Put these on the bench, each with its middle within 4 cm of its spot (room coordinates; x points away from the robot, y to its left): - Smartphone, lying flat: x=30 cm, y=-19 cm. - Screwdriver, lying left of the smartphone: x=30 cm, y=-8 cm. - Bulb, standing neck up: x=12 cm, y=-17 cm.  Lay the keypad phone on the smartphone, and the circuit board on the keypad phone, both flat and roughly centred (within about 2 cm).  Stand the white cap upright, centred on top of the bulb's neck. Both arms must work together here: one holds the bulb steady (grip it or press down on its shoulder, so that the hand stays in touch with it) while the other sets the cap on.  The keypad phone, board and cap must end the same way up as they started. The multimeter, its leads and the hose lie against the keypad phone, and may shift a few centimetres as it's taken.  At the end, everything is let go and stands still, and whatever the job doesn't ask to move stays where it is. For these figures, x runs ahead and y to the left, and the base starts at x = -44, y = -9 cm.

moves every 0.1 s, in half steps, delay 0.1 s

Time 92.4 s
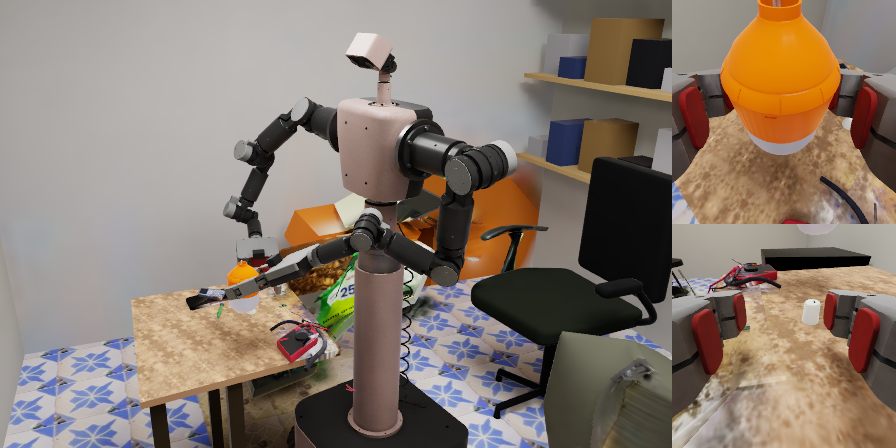C520 R445716683522524405402502478087e434631783 L432684627419547534541503591073e571659599 E500554

R549502490497490498500e512518481
R510502499
hold
hold
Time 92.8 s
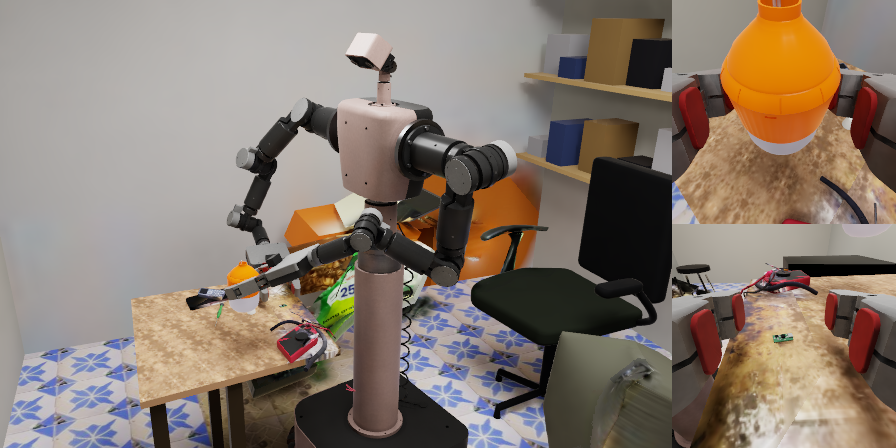C520 R456717680530521407405502470089e436636777 L432684627419547534541503591073e571659599 E500554

hold
R500498500498500499505
hold
hold
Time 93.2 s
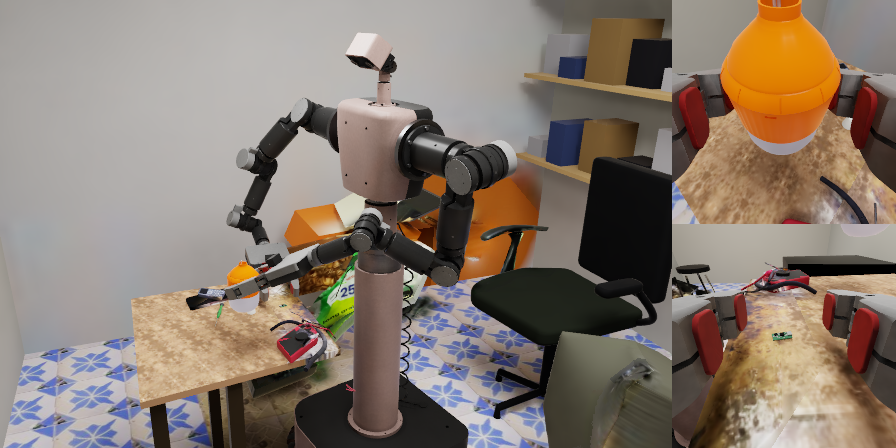C520 R456717681529521407404502470087e436636777 L432684627419547534541503591073e571659599 E500554

hold
hold
hold
hold
